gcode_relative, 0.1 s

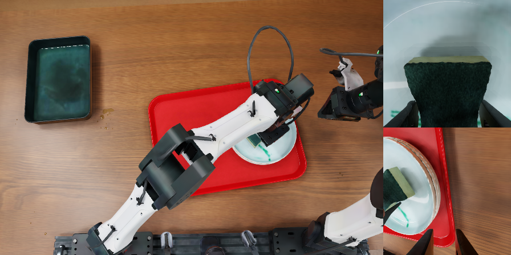R 303 -294 125, 2 39 -92, -1 -92 -39, 20. L 291 -148 57, 9 -13 -99, -82 -57 0, 52. Camera 41 43 888, 30 0 -95, -3 -100 -1

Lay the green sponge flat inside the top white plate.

T1 G91 G1 X0.0 Y0.0 Z0.0 A0.0 B0.0 C0.0 S21.1
T2 G91 G1 X0.2 Y-0.1 Z1.7 A-0.1 B-0.3 C-0.2 S47.1
